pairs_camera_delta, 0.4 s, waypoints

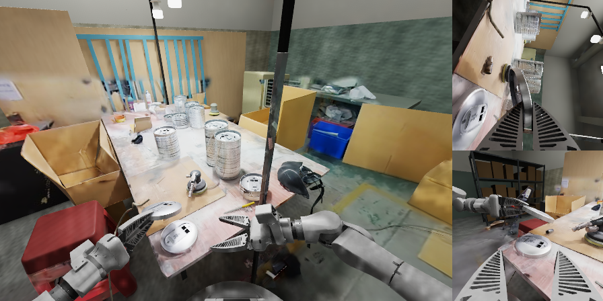R -25 278 618, -93 18 31, 20 -48 86, 103. L -257 223 617, 47 -44 76, -12 -89 -44, 16. Base. Camera 640, -1 -87 -50

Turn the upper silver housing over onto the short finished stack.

R: position x=+9 y=+1 z=-2 grip=-1 | L: position x=+7 y=-9 z=+1 grip=-16 | base forward=+0 left=+0 turn_left=+0.0
